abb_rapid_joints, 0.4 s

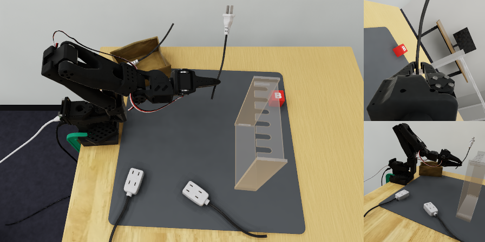R joints -5 -33 80 -38 -29, 241 17 132, 98 8 -16, 18 -51 84, 7. Camera 151 -293 578, 3 45 -89, 100 -7 0
MoveAbsJ [-4.7,-32.8,80.0,-38.0,-28.7], vmax, fine, tool0;
g_MoveTo 6.9;

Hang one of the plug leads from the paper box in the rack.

MoveAbsJ [7.3,7.5,75.7,-81.5,-58.5], vmax, fine, tool0;
g_MoveTo 0.0;
